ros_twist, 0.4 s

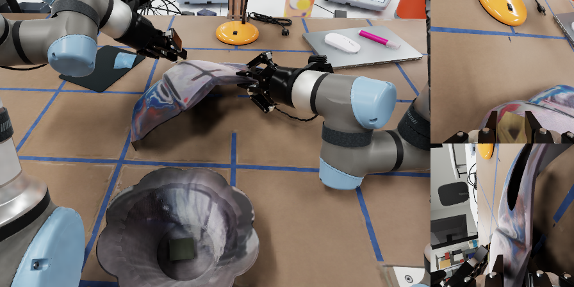R 507 -15 87, 67 66 -34, -33 -15 -93, 22. L 609 150 81, 42 -60 -68, -33 -80 50, 30. Camera -68 11 481, 68 5 -73, 6 -100 -1

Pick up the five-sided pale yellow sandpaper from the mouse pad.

right_twist: {linear: {x: 0.002, y: 0.001, z: 0.005}, angular: {x: 0.01, y: -0.02, z: 0.00}}
right_gripper: {position: 0.000}
left_twist: {linear: {x: -0.029, y: -0.024, z: 0.012}, angular: {x: 0.14, y: -0.17, z: 0.00}}
left_gripper: {position: 0.000}
